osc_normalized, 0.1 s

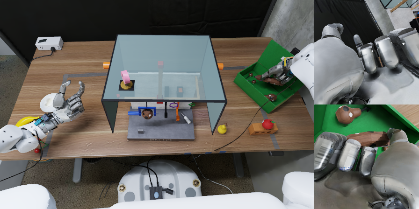R 597 -527 102, -12 44 -89, -37 82 45, 27, tips -62 -146 229, -60 -183 230, -28 -145 132, -7 -147 129, 13 -153 122. L 525 322 240, 30 -47 83, 24 -81 -54, 30, tips -67 148 218, -68 188 219, -33 152 123, -12 153 120, 8 160 113. Camera 33 31 868, 51 -3 -86, -7 -100 0

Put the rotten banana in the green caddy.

[-0.005, -0.002, -0.044, 0.000, 0.000, 0.000, 1.00, 0.000, 0.000, 0.000, 0.000, 0.000, 0.000, 0.000, 0.000, 0.000, 0.000, 0.000, 0.000, 0.000, 0.000, 0.000, 0.000, 0.000, 0.000, 0.000, 0.000, 0.000, 0.35, 0.000, 0.000, 0.000, 0.000, 0.000, 0.000, 0.000, 0.000, 0.000, 0.000, 0.000, 0.000, 0.000, 0.000, 0.000]
